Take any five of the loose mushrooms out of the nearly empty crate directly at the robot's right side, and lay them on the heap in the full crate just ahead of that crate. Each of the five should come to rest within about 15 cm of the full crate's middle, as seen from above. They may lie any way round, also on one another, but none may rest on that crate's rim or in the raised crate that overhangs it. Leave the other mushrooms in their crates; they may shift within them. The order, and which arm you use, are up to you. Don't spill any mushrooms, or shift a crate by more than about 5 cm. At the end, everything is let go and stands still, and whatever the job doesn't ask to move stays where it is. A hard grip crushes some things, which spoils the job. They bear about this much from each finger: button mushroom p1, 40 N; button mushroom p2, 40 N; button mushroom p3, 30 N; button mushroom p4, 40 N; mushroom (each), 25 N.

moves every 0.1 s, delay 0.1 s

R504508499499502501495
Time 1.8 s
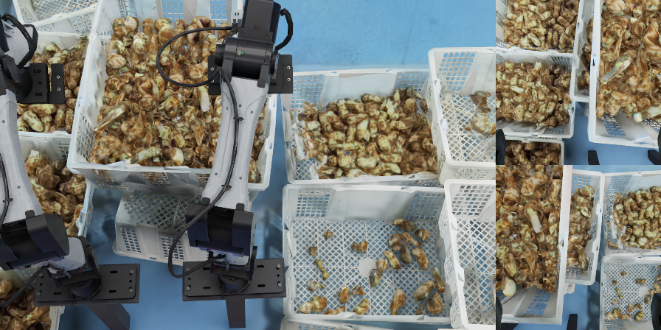C563 R501738413498588548600501503098 L403736407496587549600501505098

R509516497499503502495
R515525495499505503495
R517527493500506504495
R517527491500506504495
R516527492500506505495
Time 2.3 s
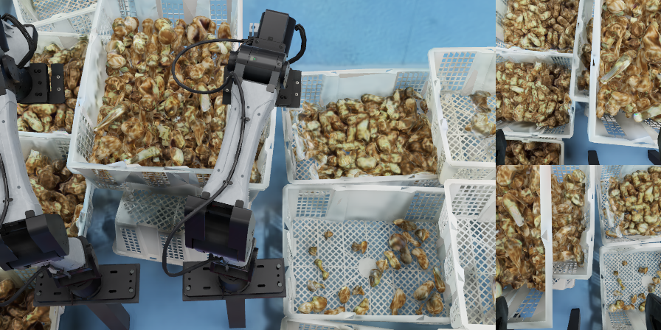C563 R507749412499590543600503494089 L403736407496587549600501505098

R517528492500507505495
R517528492500507506495
R517527492500508506495
R517527493500508506495
R517527494500509506495
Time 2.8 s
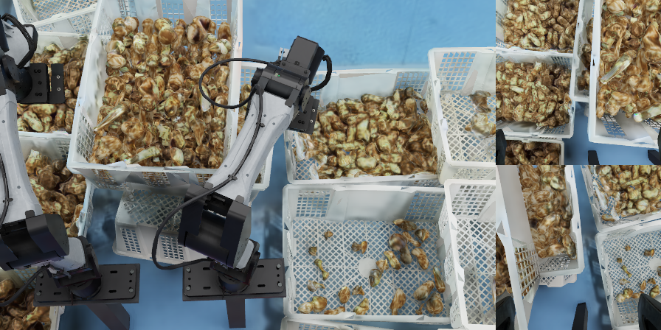C563 R517764408499593538597509479080 L403736407496587549600501505098

R518529494499510506495
R519531495498511506495
R520534495497511507495
R520534494497512507495
R520534494497513507495
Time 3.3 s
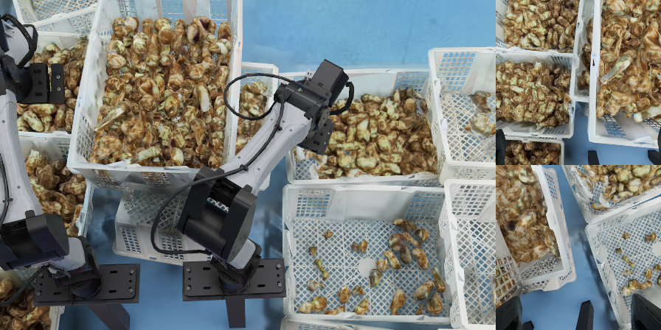C563 R526777405500594534592513464071 L403736407496587549600501505098

R520533494497514507495
R520534494497515507495
R520534494496515507495
R520534494496515507495
R521535493496516506495
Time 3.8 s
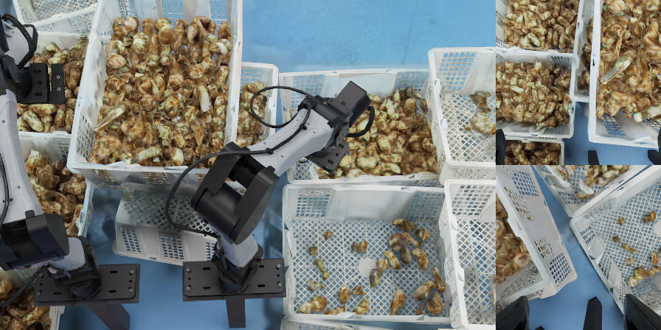C563 R536791402499596527583516446062 L403736407496587549600501505098

R522535492496516505495
R521536491495517505495
R522536491494517504495
R522536490494517504495
R523536490494517503500
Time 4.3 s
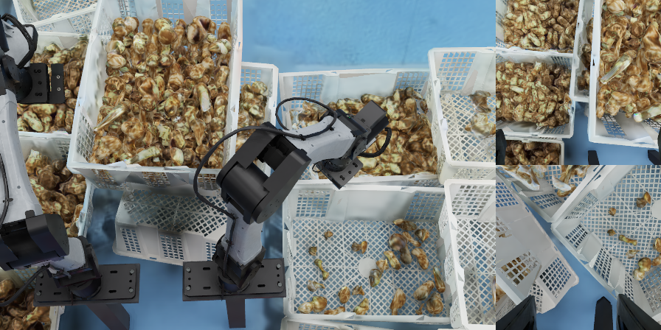C563 R545806399498598522569517430052 L403736407496587549600501505098

R523536490494517503500
R523536490494517502500
R524535491495517502500
R526534493495517501500
R528533495495517500500
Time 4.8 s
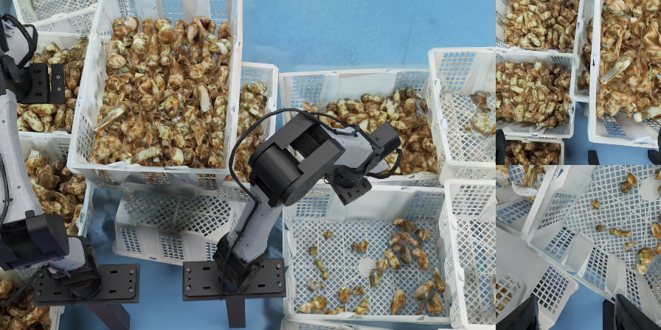C563 R552823395496599514552514416050 L403736407496587549600501505098

R530532497496517499500
R530532497496516498500
R530532496496516498500
R529533496496516498500
R528534496496516498500
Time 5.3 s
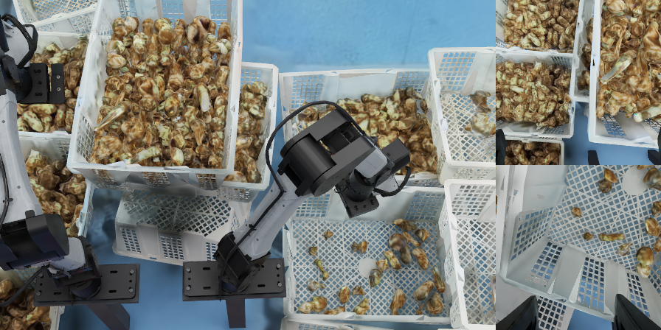C563 R560838392496600508534509406050 L403736407496587549600501505098

R527536496496515498500
R526537496496514498500
R525537496496514498500
R524537496496513497500
R522538497496513497500
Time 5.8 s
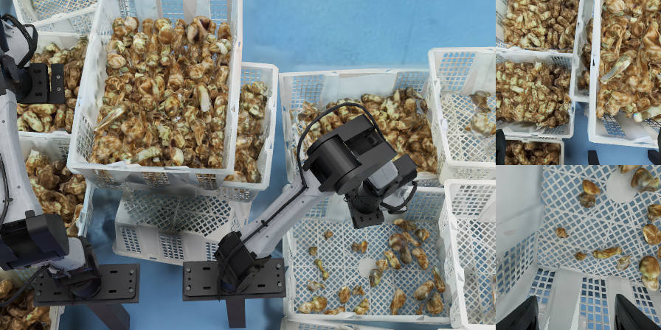C563 R567854390496600502517503402050 L403736407496587549600501505098

R520536497497511497500
R516526498498509498500
R514521498498507498500
R514519501499505497500
R513519501499503497500
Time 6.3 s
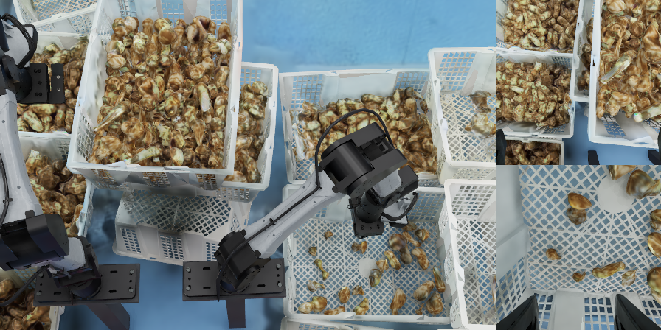C563 R570867389496600499507499400050 L403736407496587549600501505098

R510518499499503497500
R510513499500502497500
R510510500500502497500
R511509500
R510510501
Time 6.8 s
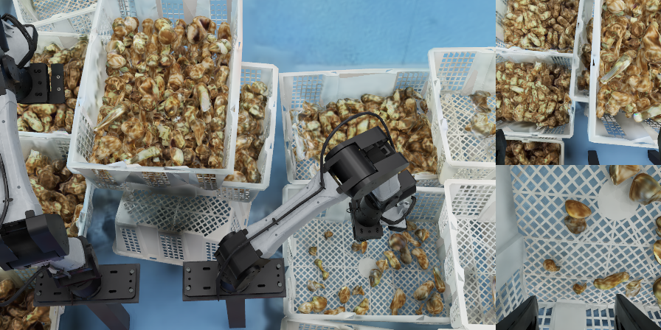C563 R571873389497600499505499400050 L403736407496587549600501505098

R509511500
R509511500
R509508500
R509505500
R510503500
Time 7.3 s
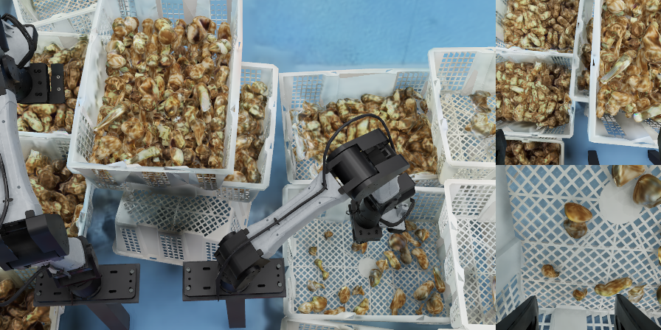C563 R571876389497600498505499400050 L403736407496587549600501505098

R510503501
R507502500
R503501499
hold
hold
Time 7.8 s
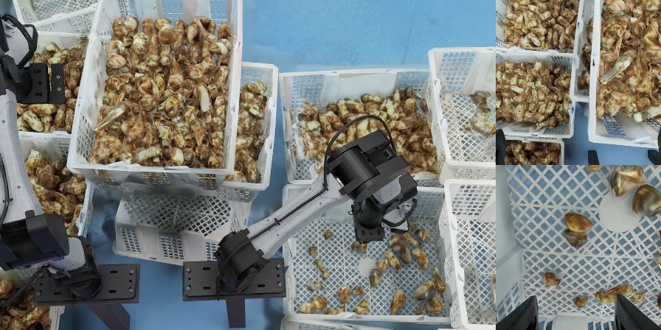C563 R573876389499600498504499400050 L403736407496587549600501505098

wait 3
R503509501
R507518501
R508529499
R506534498500501501500
R504534499
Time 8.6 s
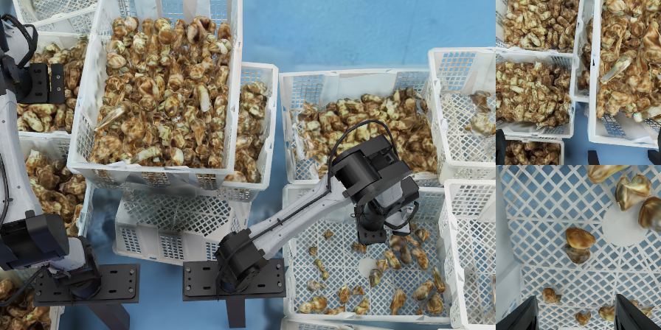C563 R576883389499600499503499400050 L403736407496587549600501505098

R502532500
R502528501
R501526501
R500522500
R500519500
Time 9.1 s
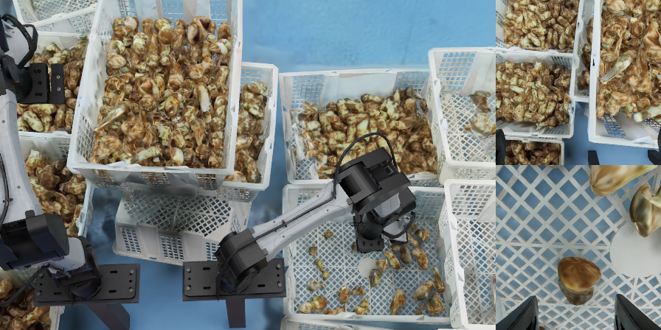C563 R577897389499600498502498400050 L403736407496587549600501505098

R500516500
R500513501
R500509501500499500495
R500507501500499500495
R500504501500499500495
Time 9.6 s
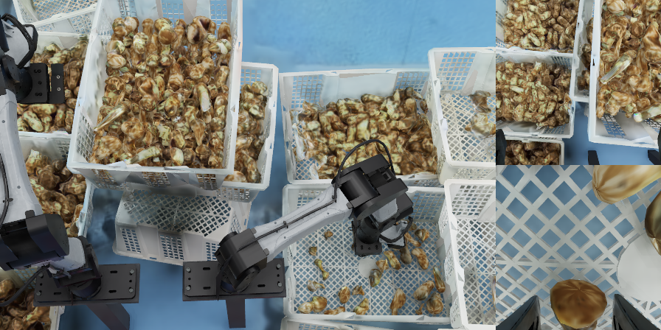C563 R577903389499600498502498400047 L403736407496587549600501505098

R499502500500500500495
R499500500500500501495
R499500500500499501495
R499500500500499501495
R497500499500499501495
